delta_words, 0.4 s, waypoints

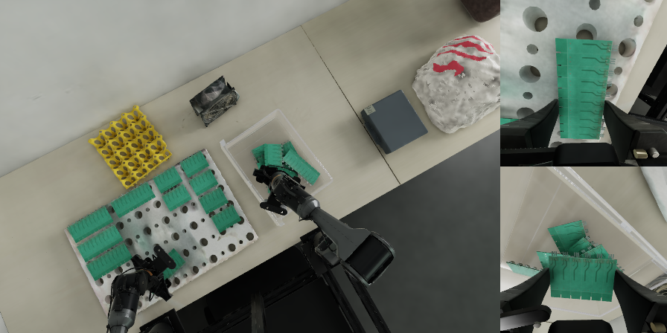R 89 1016 125, -3 96 28, -94 -12 32, 82. L -281 1035 -182, 5 100 -6, 70 -8 -71, 59. Camera 1111, 0 99 15, 100 0 0

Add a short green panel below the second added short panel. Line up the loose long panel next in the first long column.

R left 90 up 28 near 9 tipnear 5 cw 37 tipleft 12 close 41 L left 31 up 7 away 1 ccw 40 tipleft 2 close 11
